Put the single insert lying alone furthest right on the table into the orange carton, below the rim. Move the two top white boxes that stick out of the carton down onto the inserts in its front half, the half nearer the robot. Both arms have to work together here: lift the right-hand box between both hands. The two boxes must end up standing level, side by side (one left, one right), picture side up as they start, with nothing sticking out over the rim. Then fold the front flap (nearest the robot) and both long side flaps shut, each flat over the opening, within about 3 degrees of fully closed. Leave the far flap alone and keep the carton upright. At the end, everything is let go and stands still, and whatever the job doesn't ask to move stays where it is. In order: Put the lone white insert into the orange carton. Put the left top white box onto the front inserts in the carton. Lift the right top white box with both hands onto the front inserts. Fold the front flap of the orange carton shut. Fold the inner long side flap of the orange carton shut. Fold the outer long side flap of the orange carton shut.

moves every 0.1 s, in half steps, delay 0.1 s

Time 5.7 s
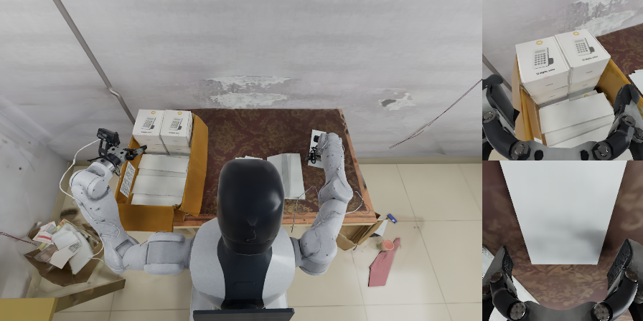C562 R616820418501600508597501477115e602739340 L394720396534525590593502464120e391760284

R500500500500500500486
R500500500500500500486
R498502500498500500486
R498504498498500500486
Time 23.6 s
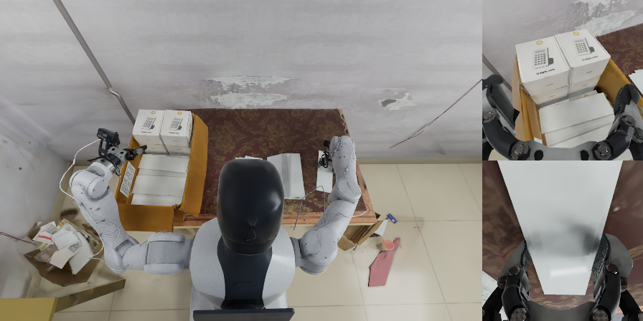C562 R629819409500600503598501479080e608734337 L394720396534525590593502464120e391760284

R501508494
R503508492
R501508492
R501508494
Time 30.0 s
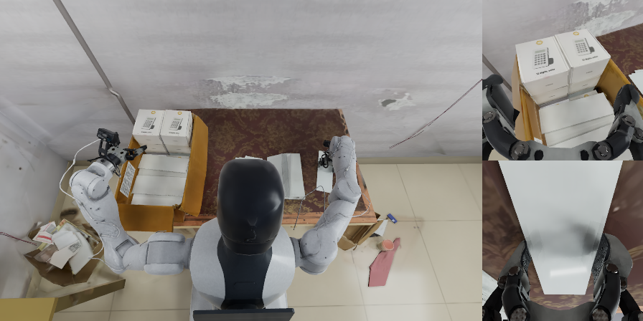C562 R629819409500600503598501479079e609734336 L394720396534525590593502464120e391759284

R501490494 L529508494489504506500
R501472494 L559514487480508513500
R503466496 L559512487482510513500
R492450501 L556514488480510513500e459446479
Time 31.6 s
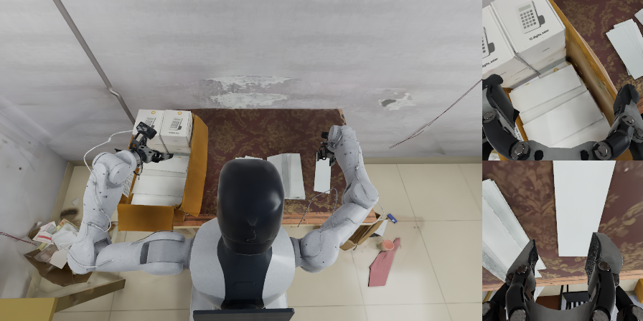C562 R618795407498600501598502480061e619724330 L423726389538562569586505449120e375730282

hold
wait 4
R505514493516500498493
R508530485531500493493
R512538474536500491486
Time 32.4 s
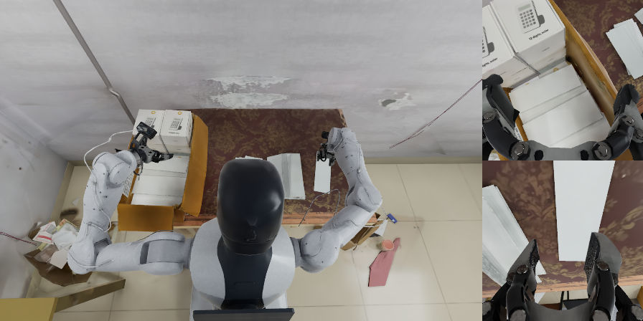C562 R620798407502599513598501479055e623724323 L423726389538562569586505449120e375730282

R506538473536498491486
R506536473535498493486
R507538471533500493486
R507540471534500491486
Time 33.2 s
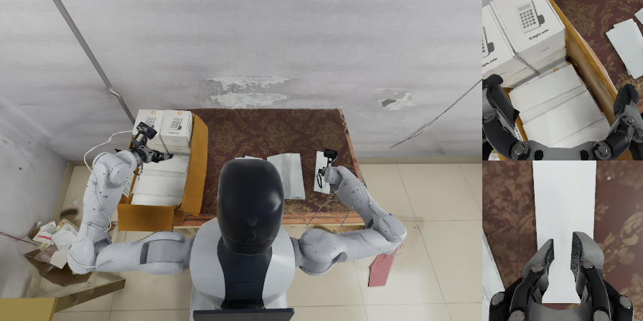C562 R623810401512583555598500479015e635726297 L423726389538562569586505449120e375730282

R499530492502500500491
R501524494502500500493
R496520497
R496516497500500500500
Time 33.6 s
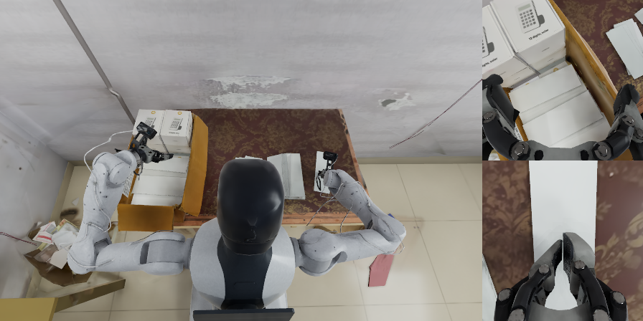C562 R624814400512582556598500479000e635727297 L423726389538562569586505449120e375730282

R496514497
R498512498
R498512500
R496512499
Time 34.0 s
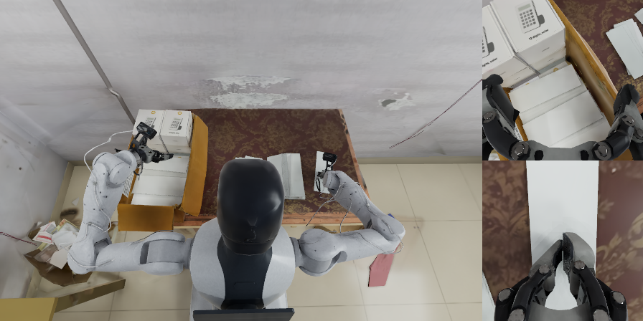C562 R624816400513581557598500479000e635728298 L423726389538562569586505449120e375730282

R496512499
R496512499
R498508500
R496508497
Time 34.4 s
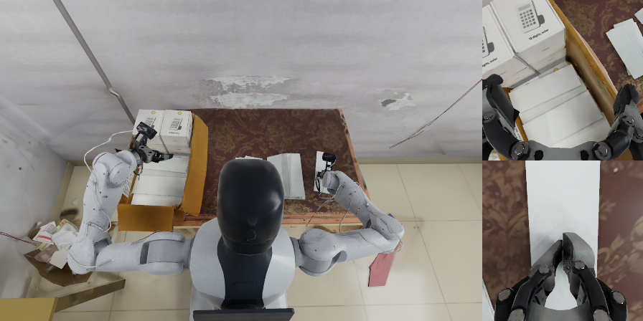C562 R624817400513581557598500479000e635728298 L423726389538562569586505449120e375730282

R497508495
R497508495
R497508495
R497508495
R497508495
R497508495
R497508495
R497508495
R497508495
R497506495
R497508495
R498506484
R498504471
R499504455
R502504448
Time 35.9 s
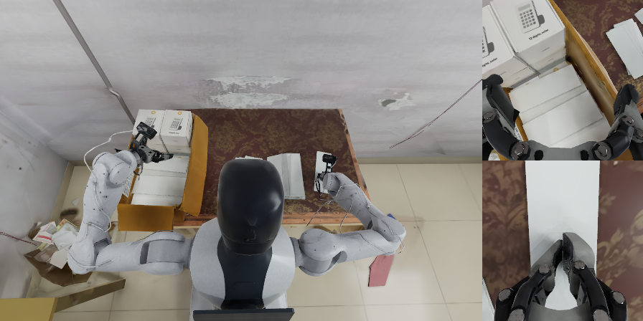C562 R623817396512581557598500479000e636726295 L423726389538562569586505449120e375730282

R502506450
R502506458
R499506465
R499506478
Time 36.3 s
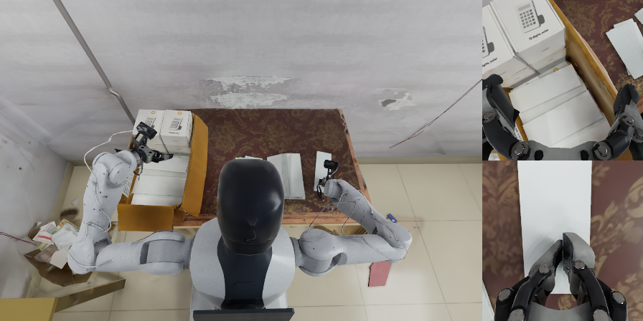C562 R624817388512581557598500479000e637724290 L423726389538562569586505449120e375730282

R499504482
R501504480
R501506480
R501504482
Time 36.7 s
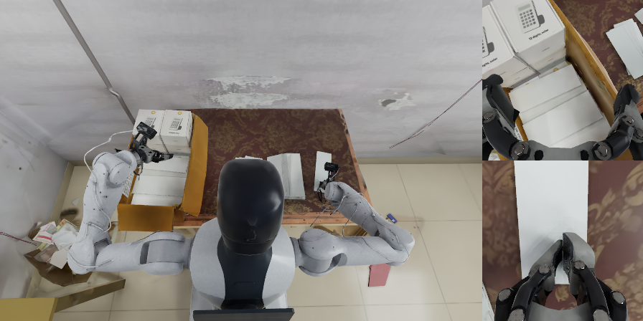C562 R624817385513581557598500479000e638722287 L423726389538562569586505449120e375730282

R499504482
R499504480
R498504486
R499504492
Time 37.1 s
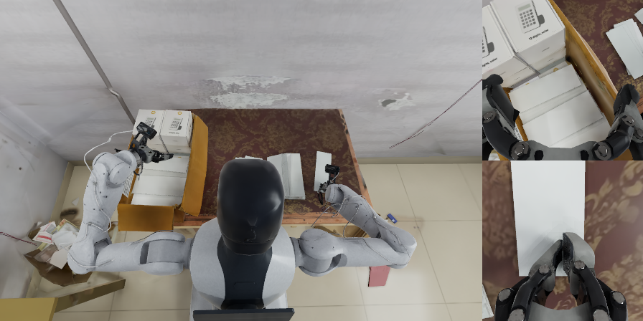C562 R624817382513581557598500479000e638721285 L423727389538562569586505449120e375730282

R499504496
R499504496
R499504496
R498504498
R498504498
R498504498
R498504498
R498504498
R498504498
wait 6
R502480514
R505460531
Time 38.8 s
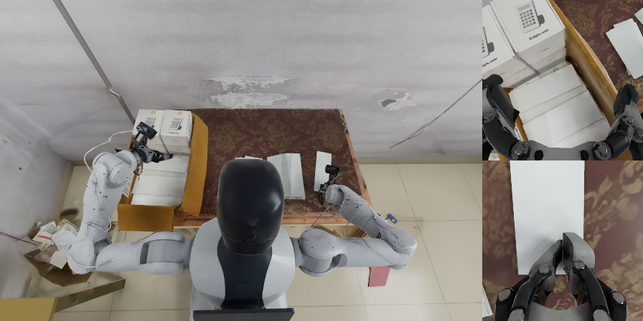C562 R624817382512583555598500479000e638722286 L423727389538562569586505449120e375730282

R509462562
R513472585507500497500
R510484582
R510484582
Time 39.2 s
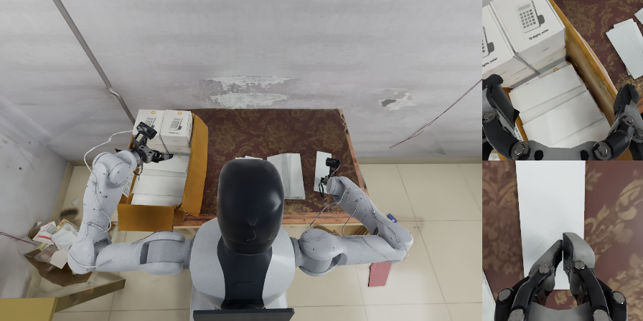C562 R626814393512583555598499479000e636725292 L423727389538562569586505449120e375730282

R511484585
R511484585
R512486583
R511486585
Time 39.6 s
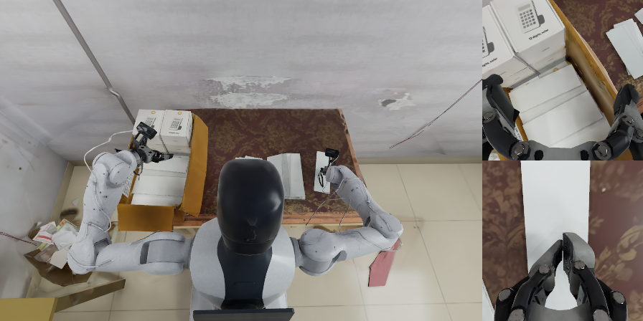C562 R627814408512583555598499479000e633729303 L423727389538562569586505449120e375730282

R512484583
R512484583e470528552
R512484583e465528555
R509490576
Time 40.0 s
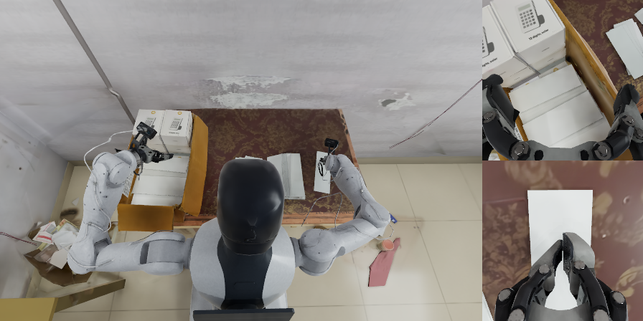C562 R629813423512582555598499480000e627734315 L423727389538562569586505449120e375730282

R511490575
R511486573
R511486562
R511490550
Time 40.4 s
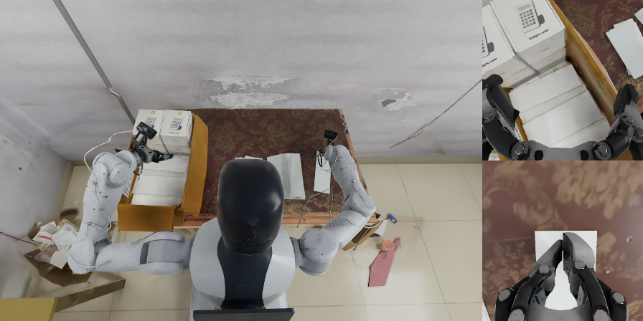C562 R630813435512582555598500480000e618737326 L423727389538562569586505449120e375730282

R508498538
R506506525
R507508519
R506506515
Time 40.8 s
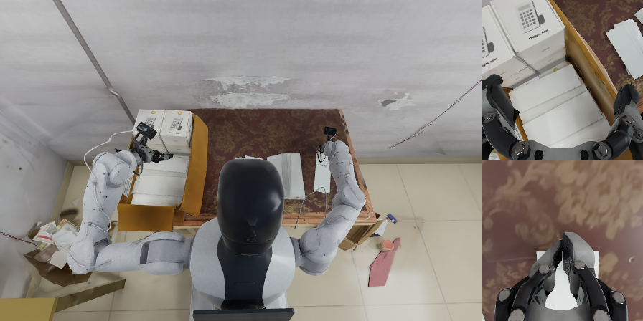C562 R631815440512582556598500479000e612738332 L423727389538562569586505449120e375730282

R506504515
R504502511
R503502507
R503500505
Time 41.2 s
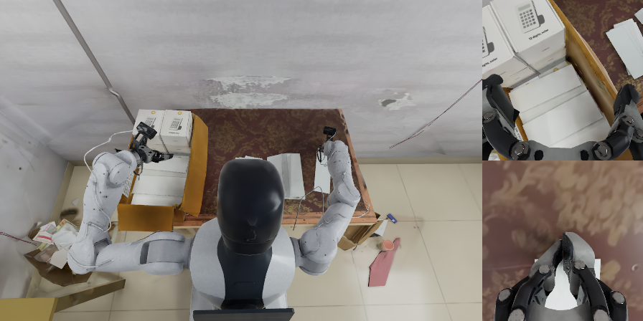C562 R632817442512582556598500479000e609739335 L423727389538562569586505449120e375730282

R502502502
R502506502
R502508500
R500506498
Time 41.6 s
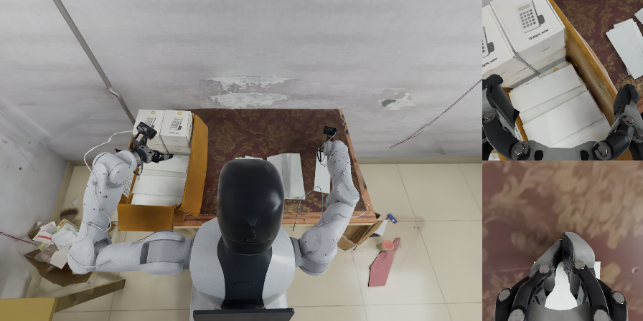C562 R632817443513581557598500479000e608739335 L423727389538562569586505449120e375730282

R500506498
R500506498
R500506498
R501506496
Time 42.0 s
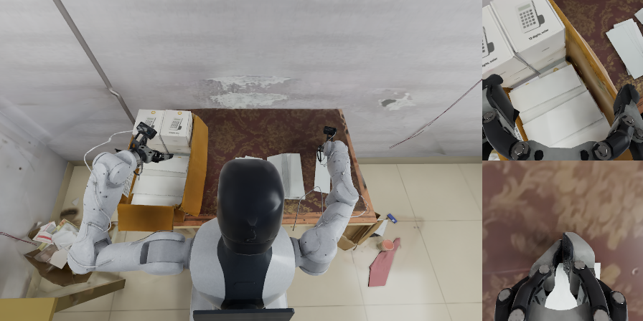C562 R632817443513581557598500479000e608739335 L423727389538562569586505449120e375730282

R501504496
R501504496
R501506496
R501506496
R501506496
R501506496
R501506496
R501506496
R498504488
R495504479
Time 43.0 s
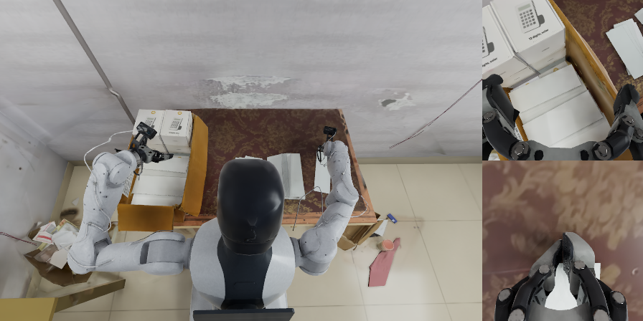C562 R632817442513581557598499479000e609739334 L423727389538562569586505449120e375730282

R494506473
R496506473
R495506465
R492506458
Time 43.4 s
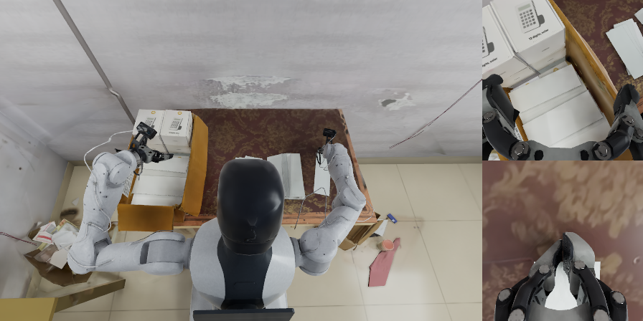C562 R630817438513581557598499479000e615739328 L423727389538562569586505449120e375730282

R491506452
R491506450
R495506467
R496506471
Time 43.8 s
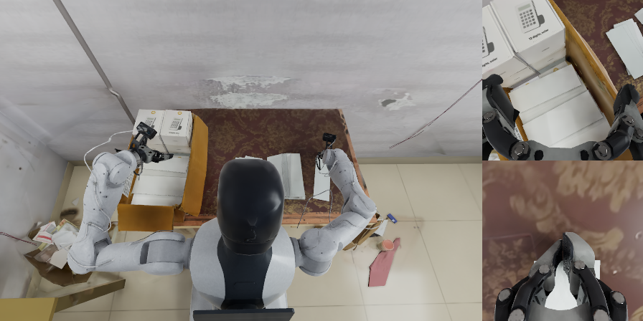C562 R629817430513581557598500479000e622738321 L423727389538562569586505449120e375730282

R495506469
R495506467
R497506477
R499506482
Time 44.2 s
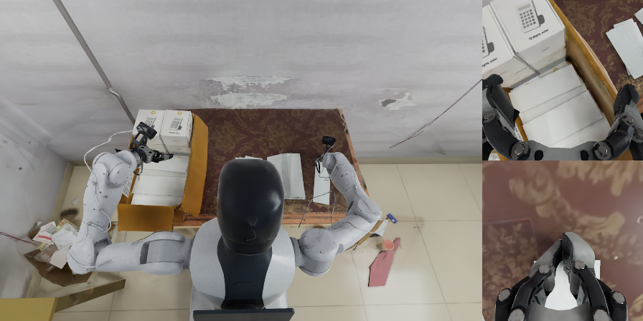C562 R628817426513581557598500479000e625737317 L423727389538562569586505449120e375730282

R499506482
R497506479
R497506479
R499506480
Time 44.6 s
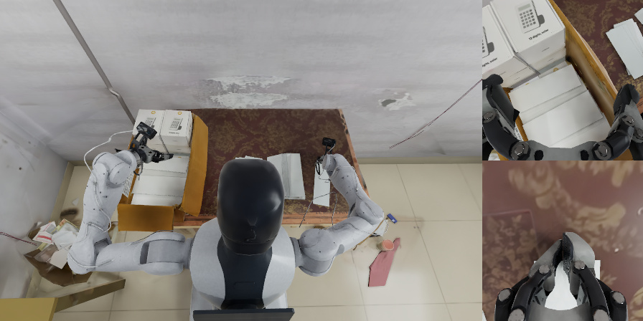C562 R627817423513581557598499479000e626736315 L423727389538562569586505449120e375730282

R499506480
R500506484
R502506490
R501506494
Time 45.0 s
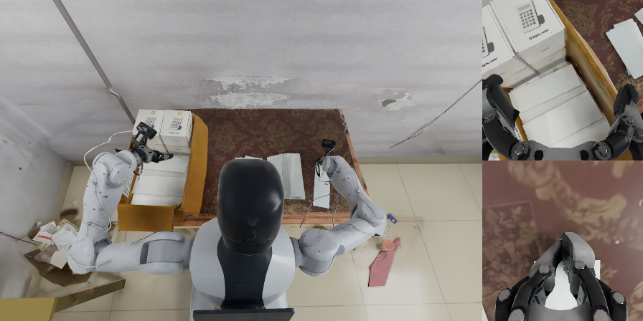C562 R627817421513581557598500479000e628736313 L423727389538562569586505449120e375730282

R501506494
R503506494
R503504494
R501504494
R501506494
R501506494
R503506494
R503504494
R501504494
R501506494
R499504482
R497504467
R494504459
R493504454
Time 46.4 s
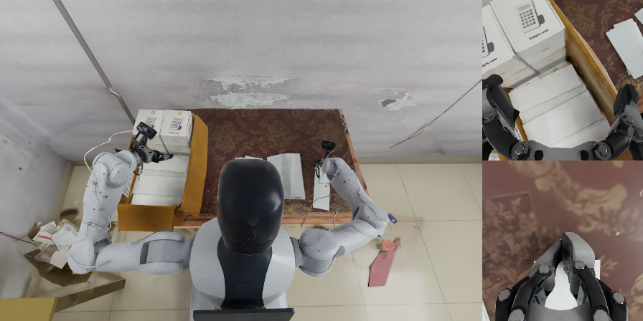C562 R626817417513581557598500479000e629735310 L423727389538562569586505449120e375730282

R491504450
R492504448
R492504448
R492504448
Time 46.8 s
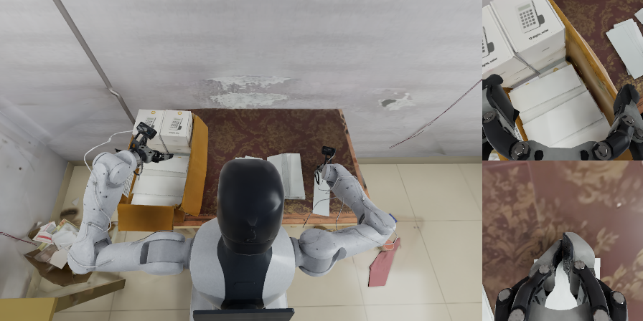C562 R624817408513581557598500479000e633732303 L423727389538562569586505449120e375730282

R492504448
R492504448
R492504448
R492504448
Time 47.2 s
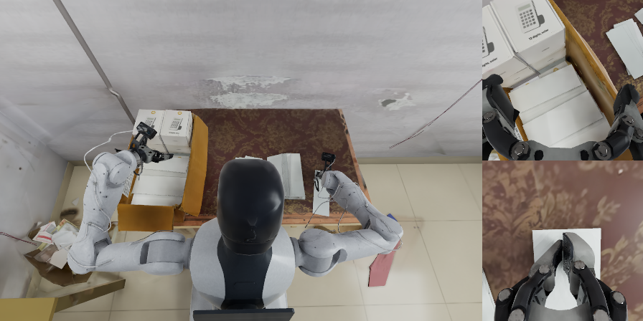C562 R622817398513581557598500479000e635729297 L423727389538562569586505449120e375730282

R491504452
R493504456
R495504465
R499504478
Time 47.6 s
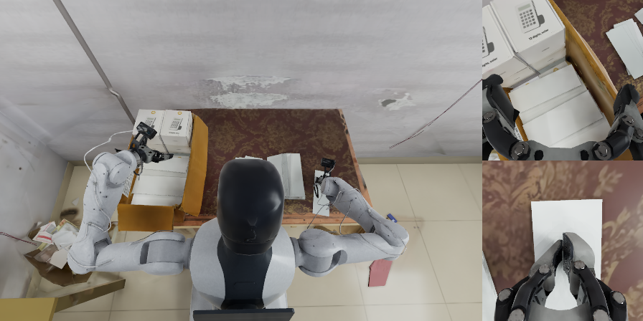C562 R620817391512581557598500479000e637726292 L423727389538562569586505449120e375730282

R499504482
R499504480
R497504479
R499504480
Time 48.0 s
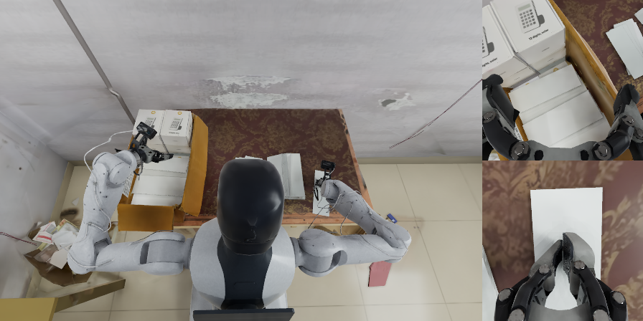C562 R620817388513581557598500479000e637725290 L423727389538562569586505449120e375730282

R499504480
R499504480
R498504484
R500504490
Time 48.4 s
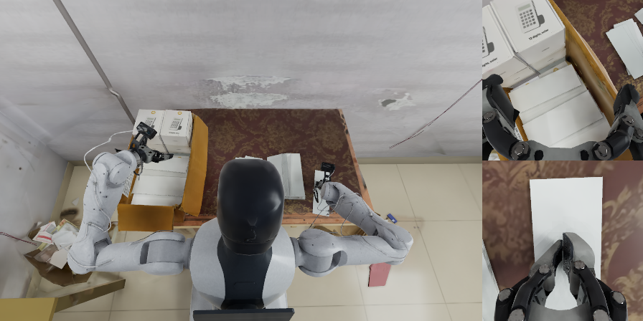C562 R619817385513581557598500479000e637724288 L423727389538562569586505449120e375730282

R501504494
R501504494
R501504494
R501504494
R501504496
R501504496
R501504496
R503504496
R503504496
R501502496
R501502496
R501504496
R502486500490500502520
R503470505477498505520
R507468521473498506539
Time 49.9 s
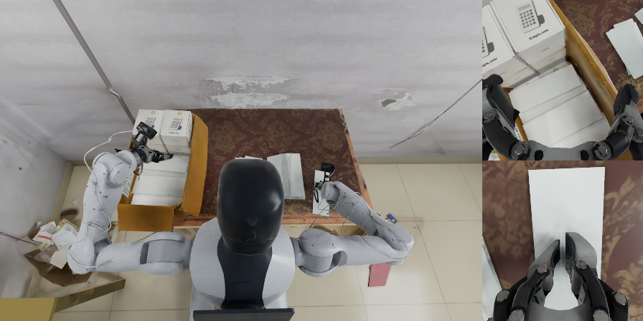C562 R619817382510588547598499480017e637724290 L423727389538562569586505449120e375730282

R508468540477500507528
R507476544477500507540
R508480542477500505527
R508482542477500505539
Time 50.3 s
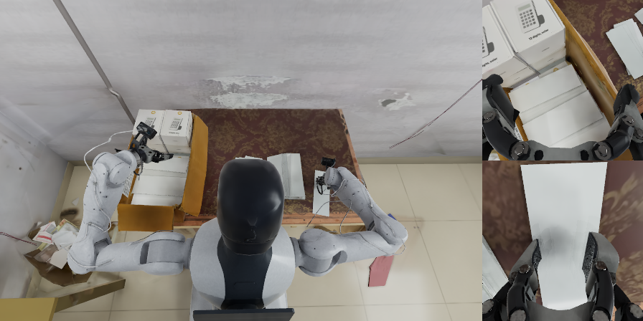C562 R620815385506597525598499480066e635728299 L423727389538562569586505449120e375730282

R506484541475498506527
R508488540475500506539
R508494540473500506527
R508504529485500504519
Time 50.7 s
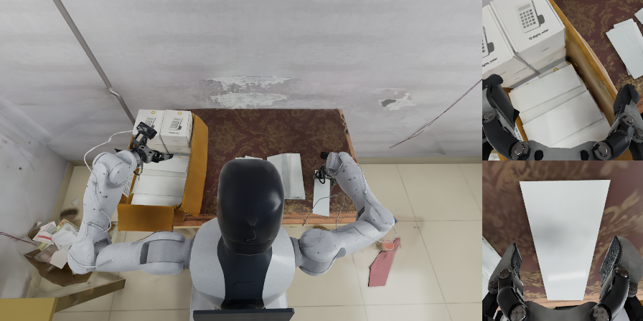C562 R621815389500600502598500482114e630732311 L423727389538562569586505449120e375730282

R504508525498502500507
R504510513
R500510512
R502504510
